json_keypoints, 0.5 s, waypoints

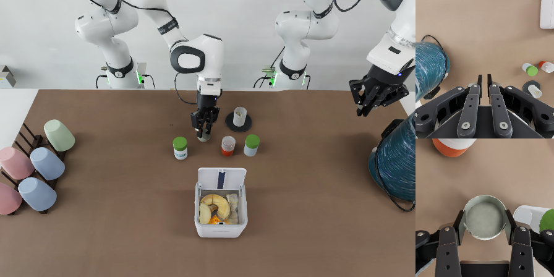R 418 -18 53, 49 -8 -87, 64 -65 41, 48. L 589 382 374, 3 1 -100, -14 -99 -1, 12. Camera 1058 -30 889, -59 3 -81, 1 100 2
{"right": {"points": [359.9, -8.6, 157.2, 396.5, 4.5, 38.7, 440.1, -39.8, 66.9]}, "left": {"points": [585.9, 381.3, 493.7, 587.3, 366.4, 373.6, 591.7, 397.8, 373.9]}}

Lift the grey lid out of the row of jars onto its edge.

{"right": {"points": [338.7, 16.2, 166.0, 369.3, -23.6, 56.1, 394.7, -25.0, 67.2]}, "left": {"points": [585.8, 381.2, 493.7, 587.2, 366.3, 373.6, 591.7, 397.7, 373.9]}}
